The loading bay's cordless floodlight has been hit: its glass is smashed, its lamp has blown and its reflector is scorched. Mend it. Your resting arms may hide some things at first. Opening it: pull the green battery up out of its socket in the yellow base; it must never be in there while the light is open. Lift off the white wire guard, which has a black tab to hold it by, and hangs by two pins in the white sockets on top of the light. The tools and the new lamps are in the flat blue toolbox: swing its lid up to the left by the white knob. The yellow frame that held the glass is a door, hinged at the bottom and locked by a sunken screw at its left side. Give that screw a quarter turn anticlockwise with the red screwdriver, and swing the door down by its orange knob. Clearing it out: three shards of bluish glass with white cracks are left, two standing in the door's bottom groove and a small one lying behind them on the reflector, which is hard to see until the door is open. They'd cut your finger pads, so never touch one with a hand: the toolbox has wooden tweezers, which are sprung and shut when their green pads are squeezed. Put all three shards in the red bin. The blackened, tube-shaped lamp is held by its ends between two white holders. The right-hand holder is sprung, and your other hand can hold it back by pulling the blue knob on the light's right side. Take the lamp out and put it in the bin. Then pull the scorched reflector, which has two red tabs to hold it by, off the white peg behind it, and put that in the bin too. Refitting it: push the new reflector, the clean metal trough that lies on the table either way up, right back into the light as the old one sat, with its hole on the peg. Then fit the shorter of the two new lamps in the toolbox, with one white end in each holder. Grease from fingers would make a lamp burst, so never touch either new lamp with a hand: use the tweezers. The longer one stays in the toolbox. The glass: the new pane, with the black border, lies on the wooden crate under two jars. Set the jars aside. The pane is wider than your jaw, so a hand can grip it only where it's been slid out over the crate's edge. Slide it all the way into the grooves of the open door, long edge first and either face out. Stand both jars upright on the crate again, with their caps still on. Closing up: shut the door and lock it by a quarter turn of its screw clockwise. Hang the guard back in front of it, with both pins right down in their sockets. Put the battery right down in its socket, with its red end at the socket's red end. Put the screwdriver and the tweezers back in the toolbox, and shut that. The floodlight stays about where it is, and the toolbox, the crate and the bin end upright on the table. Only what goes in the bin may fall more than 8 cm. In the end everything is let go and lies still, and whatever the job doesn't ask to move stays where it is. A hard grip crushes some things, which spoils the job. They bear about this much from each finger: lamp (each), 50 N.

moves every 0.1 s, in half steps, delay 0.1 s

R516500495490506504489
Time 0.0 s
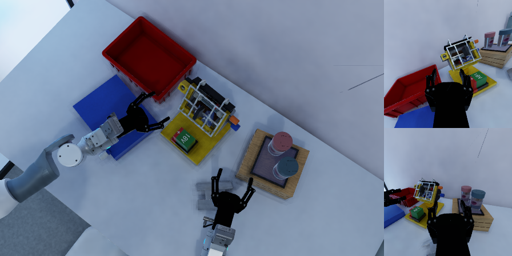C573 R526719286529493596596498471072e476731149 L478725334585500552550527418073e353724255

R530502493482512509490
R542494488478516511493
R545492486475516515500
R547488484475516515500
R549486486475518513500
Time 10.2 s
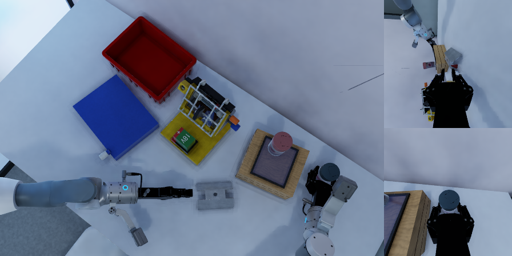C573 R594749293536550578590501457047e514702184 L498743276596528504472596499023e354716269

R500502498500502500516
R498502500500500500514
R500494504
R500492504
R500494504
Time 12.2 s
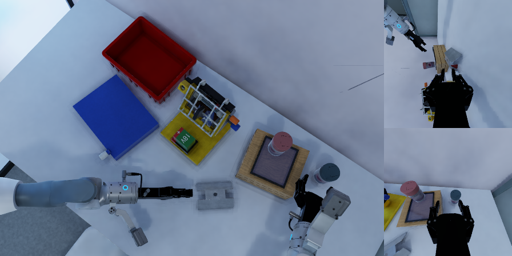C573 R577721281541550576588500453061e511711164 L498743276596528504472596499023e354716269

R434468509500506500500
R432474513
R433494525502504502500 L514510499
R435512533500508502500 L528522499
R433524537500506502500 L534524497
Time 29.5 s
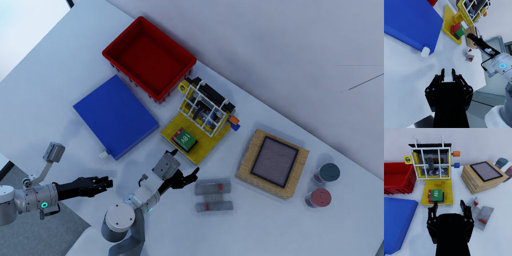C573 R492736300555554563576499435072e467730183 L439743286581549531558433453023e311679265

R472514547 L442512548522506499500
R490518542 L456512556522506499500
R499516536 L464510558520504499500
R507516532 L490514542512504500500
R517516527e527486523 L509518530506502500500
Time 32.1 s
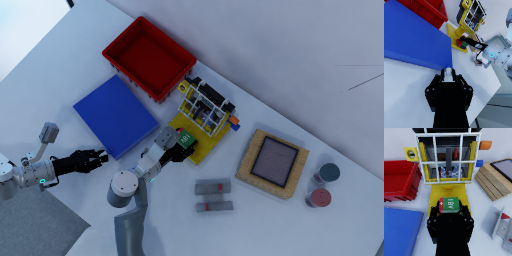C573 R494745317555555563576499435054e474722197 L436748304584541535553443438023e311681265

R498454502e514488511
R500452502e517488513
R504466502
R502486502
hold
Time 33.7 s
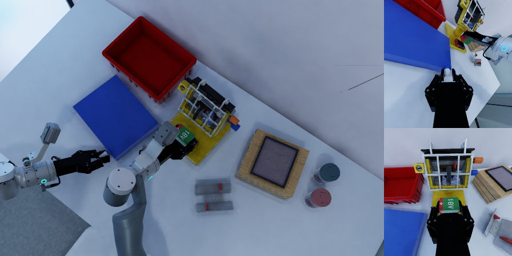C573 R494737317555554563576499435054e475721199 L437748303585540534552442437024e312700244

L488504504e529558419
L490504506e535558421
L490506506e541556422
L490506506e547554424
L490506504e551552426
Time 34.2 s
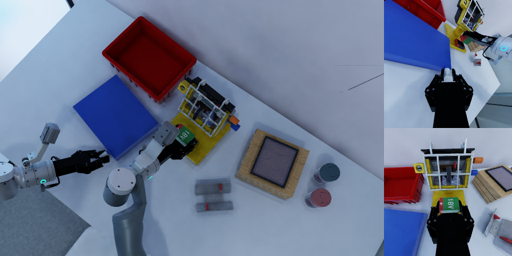C573 R494737317555554563576499435054e475721199 L437748303585540534552442437024e317710231

L492508504e557550428
L494506502e563548431
L494506502
L494506502
L494508500
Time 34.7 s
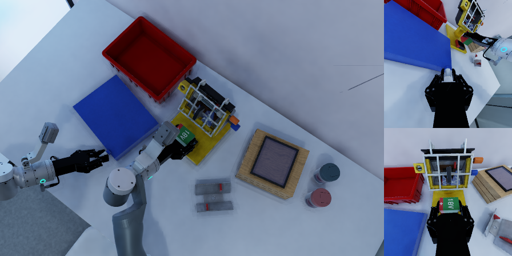C573 R494737317555554563576499435054e475721199 L437748304585540535553442438024e325717221

L496506498
L498504500
hold
hold
hold
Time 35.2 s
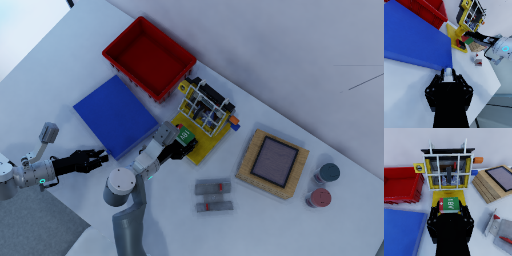C573 R494737317555554563576499435054e475721198 L436748304585541535553443438024e327718220

hold
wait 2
R485488479500494500490
R470474455498490502490
R474482463498492502490
R474506463500490502490
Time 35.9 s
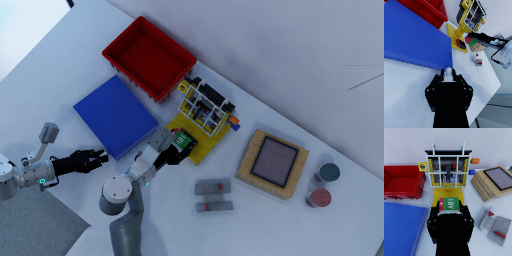C573 R490733312552555565579499438054e476724193 L436748304584541535553443438024e327718219

R468528449498486504490
R464536445496484504490
R470540459498488502490
R479546473498492502490
R483544479498494502490
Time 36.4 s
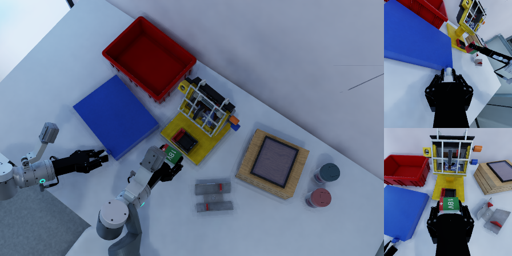C573 R484741302544556570584500446054e478728183 L436748304584541535553443438024e327718219

R489528484e491510472
R494526490500496500490e487510479
R494528494
R496526492
R496522494
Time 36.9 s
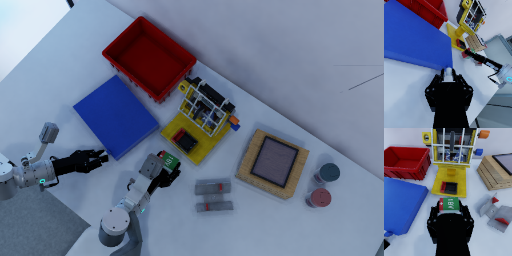C573 R483746300543556571586500448054e477729178 L436748304584541535553443438024e327718219

R496516496
R498516496
R498516498
R498520498
R498518498
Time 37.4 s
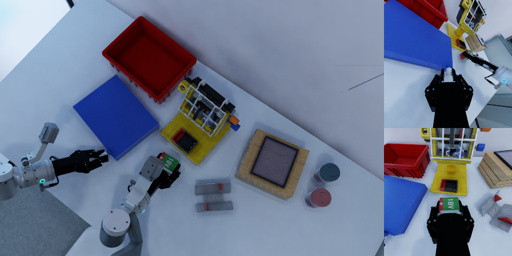C573 R482749300543556571586500448054e477730177 L436748304584541535553443438024e327718219

R498512496
R498506498
R498504498
R498504498
R498504498
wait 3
R498502500500500500515 L500500498502500500476
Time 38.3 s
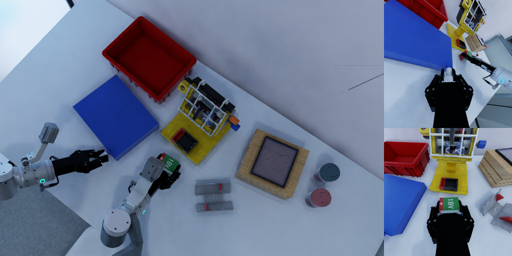C573 R482751300543556571586500448054e477730177 L436748304584541535553443438024e327718219

R498502500500500500515 L502500498502500500476
R498502500498500500513 L500502498502500502483
L500502498500500500483
L496472500494500496483
L494442504490500490490
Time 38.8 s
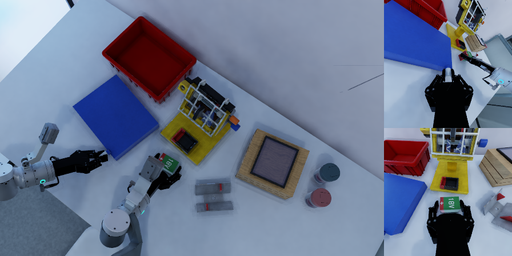C573 R482751299542557571586500449067e477730177 L436747303585541534553441439018e327718219

L498448506496500492490
L494448510496500492490
L491432516492500488490
L489436516494500490490
L485440523494498490490
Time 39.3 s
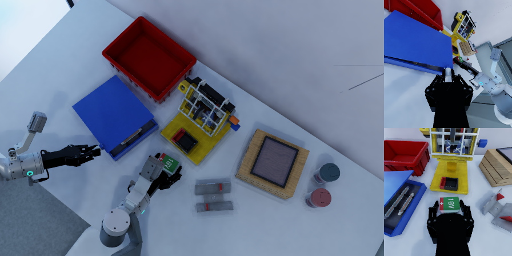C573 R482751300543557570586500449067e477730177 L434733305588537530548433444017e328719221

L481434527492498488490
L483442525494500492490
L479446531494500492490e478486539
L473442537492500490490e464476548
L473452533496500494490
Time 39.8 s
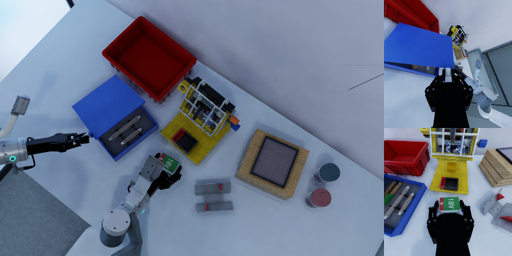C573 R482751300543557570586500449067e477730177 L428719312591532527541423451017e327718228

L471456535502498500490
L466456541506498504490e454458546
L470462539506500504490e444448544
L466468539508500508490
L462468546510500508490
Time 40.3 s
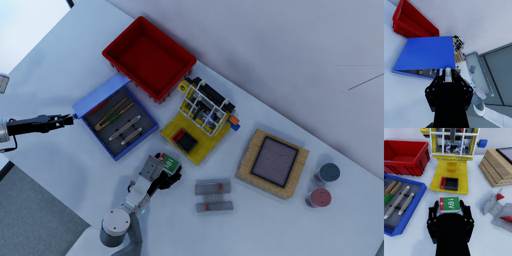C573 R482751300543557570586500449067e477730177 L421710321590533528543426449017e319710238

L466474541508500506490e463454534
R489484480 L464478546508500506490e459444534
R478468463 L456482550510500510490
R476472463 L462484544508500508490
R494462490504500500500 L464492542512500512490e477456523
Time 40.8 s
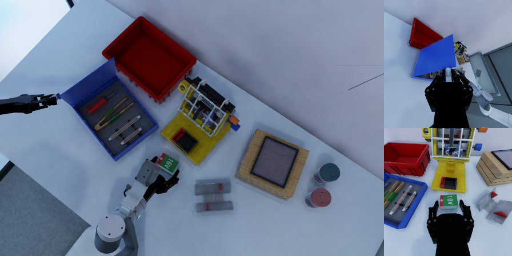C573 R479746295543557570586499448067e476730176 L411704332588536531547432444017e312701245

R508446512506502498500e477502513 L460494548519500515490e473448523
R513442517508504498500e473502521 L464498542517500515490
R515452527508506498500 L469502537515500513490
R526456539508506494500 L469504537517500515490
R534450549510506494500 L466506539517498515490e485464513
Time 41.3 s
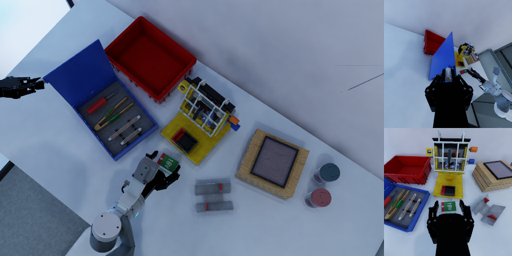C573 R483734300547551572584499445067e473730180 L402704342583542537555448434017e309693249

R523466533508504496500 L477504527510500510490e488470508
R523468535510506494500 L479510525512500512490
R528466547512510492500 L473512533517500513490
R530458555512510490500 L469516537517500515490
R517472535508504494500 L479512525510500510490
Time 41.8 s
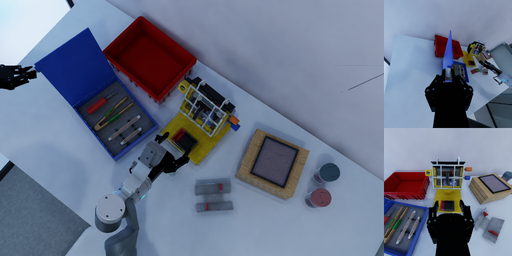C573 R491725311556542572579499439067e474726189 L395706351578545543561464429017e307687251

R521472535508504494500 L477516525512500512490
R530468543510508492500 L471524535519500515490
R528464547512508492500 L471524535517500515490
R526482539508504494500 L477524527515500513490
R523498533 L481522523512500512490
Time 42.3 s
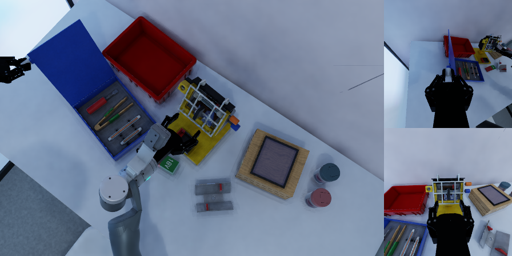C573 R497718321561533572576499435067e476721198 L388711359572548550564481425017e306684253

R523504525 L485520519510500510490
R517500519e523480517 L489516514506500508490
R513502515e525482515 L492510508504502504490
R515500513 L496508504
R510504512 L496506504502500504490
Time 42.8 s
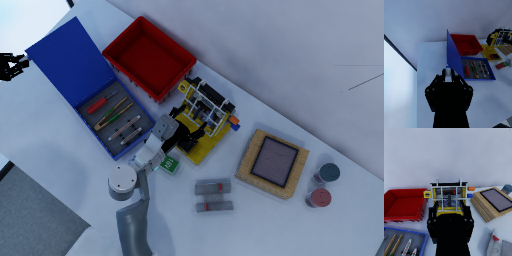C573 R501719325562532572576499435067e479718202 L385714362570548553565489424017e305683253

R510504510 L496506504
R508504510 L498506504504500504490
R508504512e518484511 L496506504
R504502508e520484509 L500504502
R506496502
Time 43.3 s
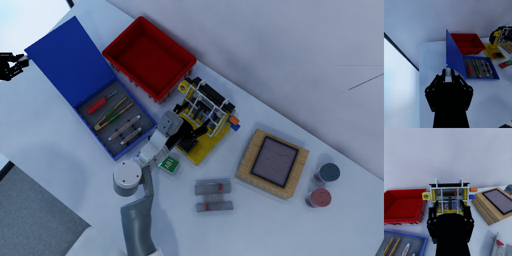C573 R503721328561533572576499435067e481716203 L385715363569549554565492425017e305683254

hold
hold
hold
R502498500500502500460 L502500500500502500519
R504498500500502502460 L502500500500502500519
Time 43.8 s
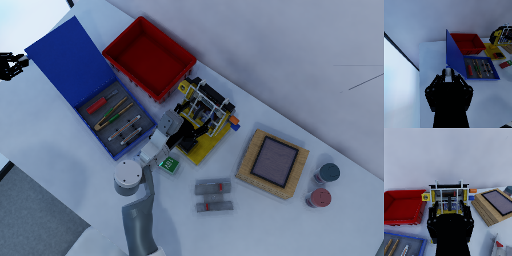C573 R503721328562532571576499435056e482715203 L384716363569549554565492424019e305683254

R500498500500502502460 L502500498500500500516
R500498500500502500463
R500498500500500500475
R502498500500500500490
R500500500500500500491 L479484483
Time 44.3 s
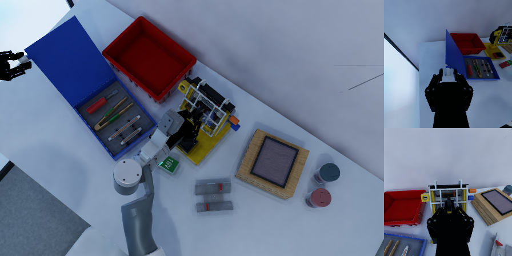C573 R504720328562533571575499434010e482715204 L385716363569549554565492424035e305683252

R500500500500500500491 L461468468
Re514492503 L469476475
Re516490503 L499472472502496502500
L520460461504496504500
L528450457506498502500
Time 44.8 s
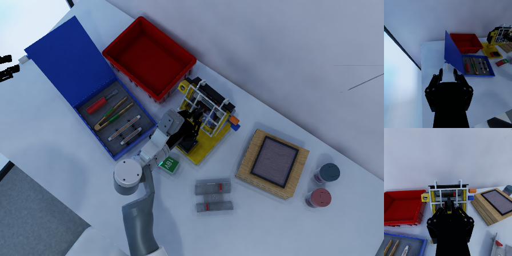C573 R504720328562533571575499434010e484714204 L381707355567549556566494426035e304687247

L542482462506494502500
L557508470506492502500
L569520465504496502500
R502496502 L561532475504498502500
R504492504e514488505 L557544484504498502500
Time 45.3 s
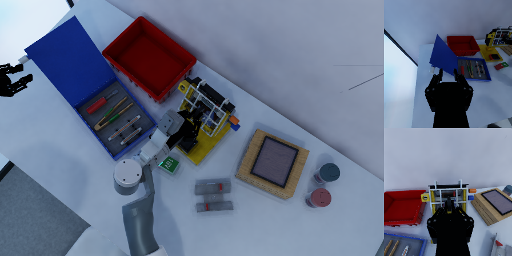C573 R504720328562533571575499434010e484713204 L394708349562548562571499429035e306691244

R504490504e514486507 L554554488504496502500
R504492504 L536532491
R502492504 L536534491500500502500
R504490506 L540544496504496502500
R506488508 L550556492504498502500e517520519
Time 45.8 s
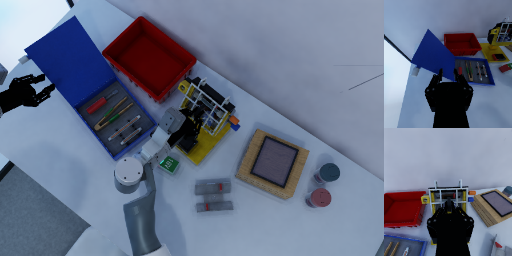C573 R505718329562533571575499434010e486712205 L404720347559547566573503432035e308694246

R502492506 L534534493
R500492504 L532532497500498500500
R500492504 L538544500502494502500
R500490504e512488506 L548558494502496502500
R500492504e512488506 L534532497
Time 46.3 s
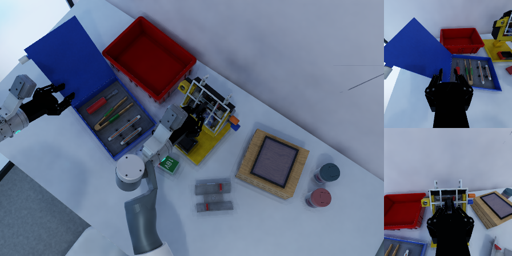C573 R505717330562533571575500434010e486710206 L413732346556547568575506434035e312698250

R500488498 L530526497502498500500
R496490494 L530528499
R492490494 L534534493502498500500
R494494494 L526524497
R496496494 L520518495
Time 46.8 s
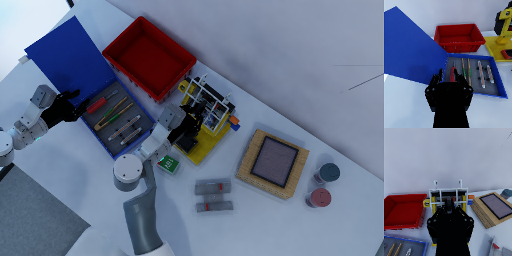C573 R504713329562532571575499434010e488709207 L420739345555546570576507435035e317704251

R494496492 L516512499500498500500
R492494490 L514512499
R490494488 L512510498502498500500
R492494488 L510510498
R492494490 L512510498
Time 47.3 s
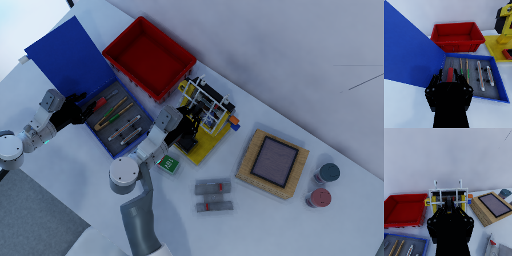C573 R503711327562532571575499434010e488710206 L423742344554545571577508436035e320707252

R492494490 L510508498500498502500
R494498492 L506506500
R498502496 L506502498
hold
hold
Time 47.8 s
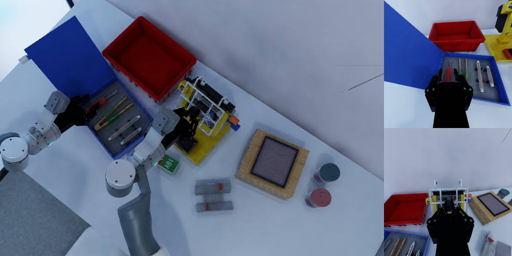C573 R502710325562532571575499434010e489711204 L425743344553545572577509437035e322709252

hold
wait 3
R505502472494492504491 L500500500500500500495
R512504441490486506491 L500500500500500500495
R516500449494490504491
R512504449494488506491
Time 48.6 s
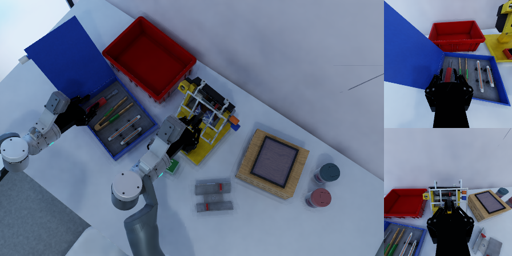C573 R503711317557538573579499439010e493713197 L425743344553545572577509437031e322709252

R512508439490484508491e518526439
R523508429488486506491e515528431
R512508457494492506491
R514508457494494504491
R516514443488490506491
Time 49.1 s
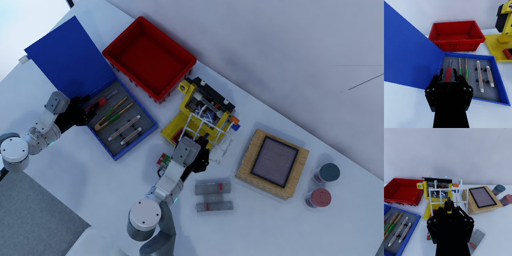C573 R506714304546547575586499449010e498717184 L425743344553545572577509437031e322709252

R525514431486488507491e516510439
R516506459494494504491e506508462
R518512459494496506491
R520520445488492506491
R533520435486492507491
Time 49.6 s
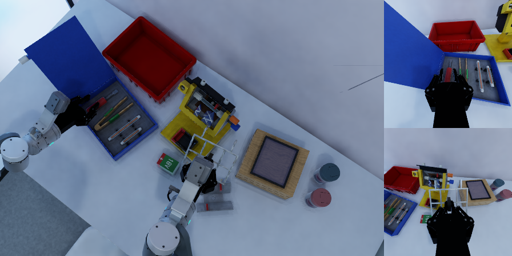C573 R511718291537557573590499456010e502718173 L425743344553545572577509437031e322709252

R518510461492496504491
R524512461492498502491e536474460
R524522449488496506491e548460446
R542520438486498503491
R525508465492498500491
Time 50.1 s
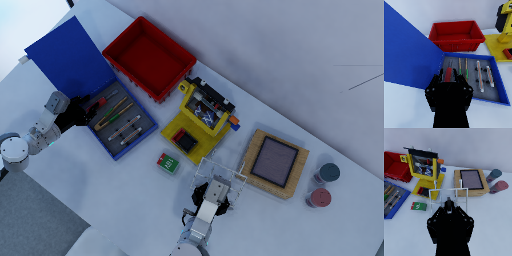C573 R517723278530566568592499460010e510712160 L425743344553545572577509437031e322709252

R525516465490500502491e533460463
R530526455488500506491e540446452
R550524446486502505491
R529514467490500502491
R533516469490502502491e521462473
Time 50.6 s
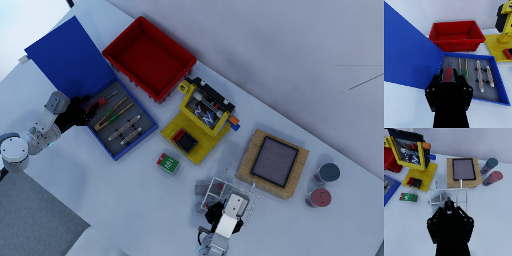C573 R524728267528574562592499460010e517703150 L425743344553545572577509437031e322709252

R536526460488504506491e525452467
R556528452484508505491
R533518471490504504491
R535516475492506504491
R547524468488508506491e513466487
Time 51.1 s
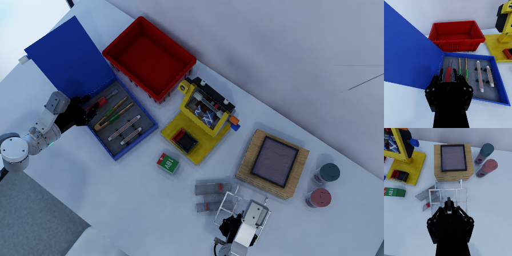C573 R532734259525581553590500457010e520695144 L425743344553545572577509437031e322709252

R558530460484510509491e517460487
R541514476490508502491
R541514482492510504491
R549522478488512508491
R563526473486514509491e512476510
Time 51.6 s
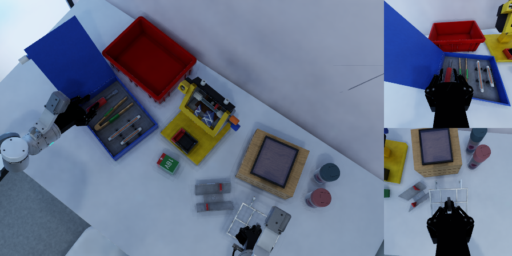C573 R544740251524588541586500449010e522690143 L425743344553545572577509437031e322709252

R537512486492508504491e512474506
R536512489494510502491 L502514504
R534518493494510504491 L504526506500496500500
R534522491494510504491 L504530506
R518520497496506504491e506488508 L506524506
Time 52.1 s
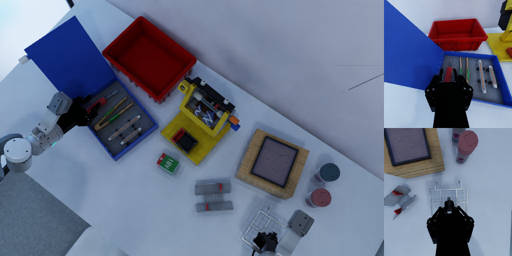C573 R553745247523592533582500442010e524688145 L426746345552545572578509438031e324710252

R508522500e506484504 L504520508
R508518500 L504518506
R508514500 L502516506
R502508500 L500510504
R498510500 L500510504
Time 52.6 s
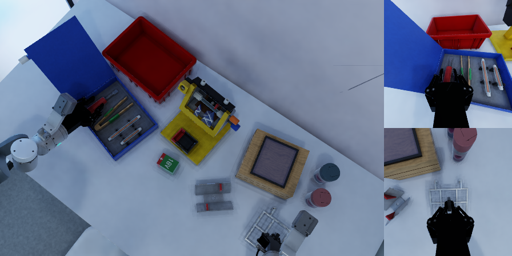C573 R555749247523592532581500441010e525686146 L426750346552545572578509438031e326712252

R498512502e504488500 L502512504
R498514502e506486502 L504516504
R504508500 L504512504
R504506500 L502506502
R502504498
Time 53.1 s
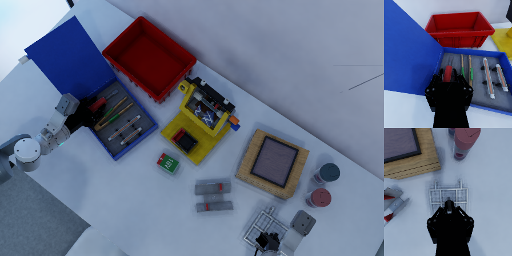C573 R554751247522592532581501442010e525685146 L427753347552545572578509438031e327713252

R502504498
R502504498
R502504498
R500504498
R500504498
R500504498
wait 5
L500502500500500500469
L500502500500498500469
L498500498500498500480
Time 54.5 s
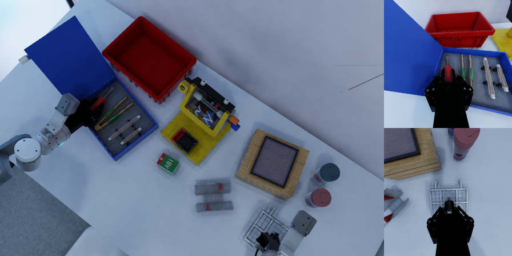C573 R555751247523592532581501441010e525685146 L427753347552545573579509439021e327713252

L500500498500500500480
L500482500500500500480
L498462500
L498438502
L500432502
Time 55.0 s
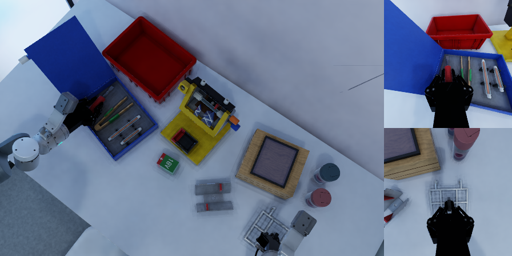C573 R555751247523592532581501441010e525685146 L427747346551546572579509439020e326712252

L500454502
L500480504
L498496502
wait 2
R500502498500500500525
R498502498500500500525
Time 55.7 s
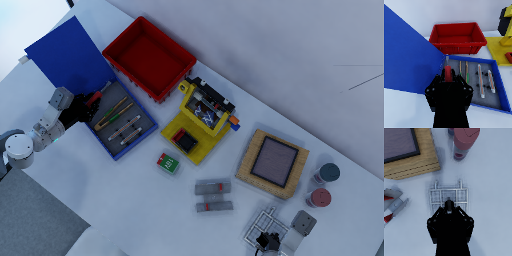C573 R555752247523592532581500441013e525685146 L427742347551545573579509439020e325711253

R500500500500500500520
R500496504500500500505
R500496504
R500496504
hold
